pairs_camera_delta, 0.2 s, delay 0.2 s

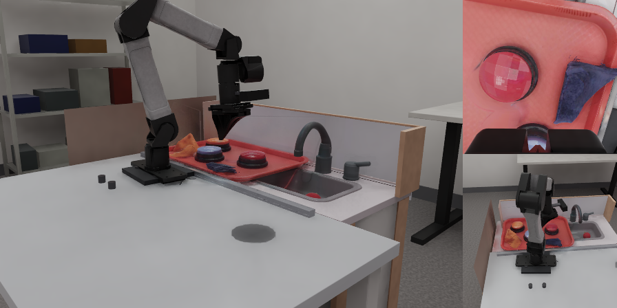R -29 -51 1174, 7 98 17, -65 17 -74, 0. Camera 383, 0 -97 -24

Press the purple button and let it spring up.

position x=-36 y=+0 z=+47 rotation rx=-0.8 ry=+3.2 rz=-0.4
